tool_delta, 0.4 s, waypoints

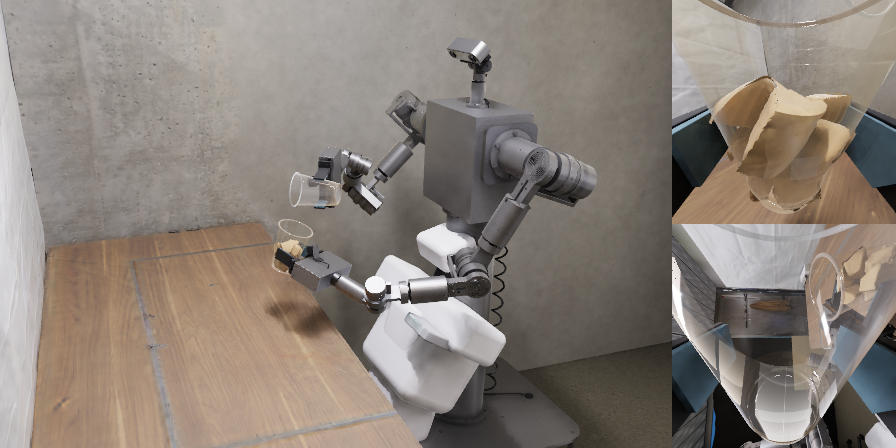R -43 566 1805, -25 10 -96, 1 99 11, 75. L -121 702 1711, -79 -27 55, 54 13 83, 76. Camera 890, 0 34 94, 100 0 0

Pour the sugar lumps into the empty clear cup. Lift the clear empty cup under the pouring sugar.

R567553462489514443497 L511508500490491495498
